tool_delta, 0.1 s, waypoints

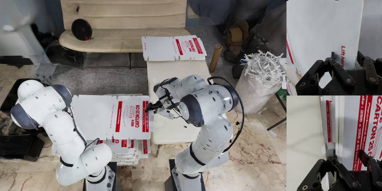R 51 1083 590, -61 79 -1, -79 -61 1, 58. L -530 1088 532, 63 78 -1, -78 63 0, 56. Camera 1152, 0 82 57, 100 -1 0

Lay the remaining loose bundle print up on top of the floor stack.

R503535520499499499462 L504518474501500500460
